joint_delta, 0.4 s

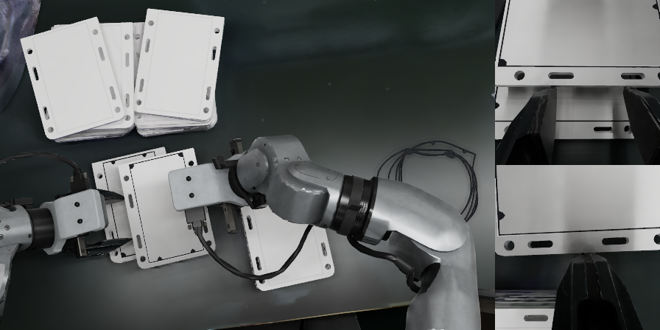R joints -69 -24 64 3 23 51 47, 247 49 52, -10 47 -88, 99 15 -3, 0. L joints -12 64 -14 5 -20 1 -68, 226 171 49, 10 -74 -67, -98 -17 4, 51. Camera 159 5 869, 16 -1 -99, -6 -100 0

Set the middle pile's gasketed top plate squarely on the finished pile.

R473658522728465399495500 L404433492802545288399499
